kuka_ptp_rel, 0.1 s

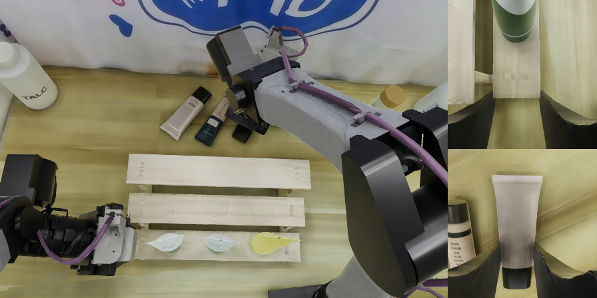R joints 21 108 67 -32 23 51, 362 -136 18, 38 -28 -88, -55 -83 3, 33. L joints -4 73 29 -50 53 95, 137 105 41, -11 -79 -61, -99 13 2, 48. Camera 89 -10 658, 31 -10 -95, -10 -99 7

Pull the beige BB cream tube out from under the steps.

R: PTP_REL {A1 -0.16, A2 0.38, A3 1.28, A4 -2.73, A5 0.76, A6 3.63}
R: GRIP(27.2)
L: GRIP(36.1)
